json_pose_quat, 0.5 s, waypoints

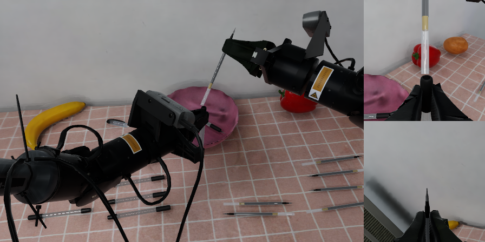R 450 -44 286, 63 78 5, 63 -47 -62, 4. L 401 15 181, 64 -75 -18, -75 -66 7, 8. Camera 22 23 557, 70 4 -71, -1 -100 -7
{"right": {"position": [0.450, -0.044, 0.286], "rotation": [0.511, -0.685, -0.075, -0.514], "gripper": 0.004}, "left": {"position": [0.401, 0.015, 0.181], "rotation": [0.290, 0.709, -0.295, 0.571], "gripper": 0.008}}

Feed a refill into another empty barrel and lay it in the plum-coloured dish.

{"right": {"position": [0.453, -0.048, 0.275], "rotation": [0.508, -0.693, -0.069, -0.507], "gripper": 0.000}, "left": {"rotation": [0.290, 0.709, -0.295, 0.572], "gripper": 0.000}}
